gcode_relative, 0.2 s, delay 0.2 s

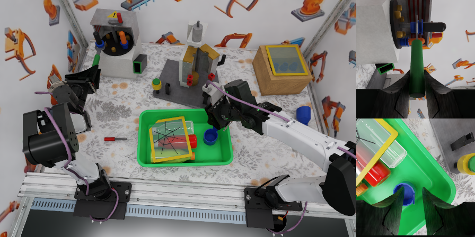R 265 -79 125, 41 56 -72, 79 -61 -2, 29. L 414 374 200, 100 0 4, -4 0 100, 20. Camera -131 35 850, 47 1 -88, 5 -100 1

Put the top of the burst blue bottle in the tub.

T1 G91 G1 X3.9 Y-23.3 Z4.4 A0.2 B0.0 C-3.6 S38.6
T2 G91 G1 X0.0 Y0.0 Z0.0 A0.0 B0.0 C0.0 S3.6
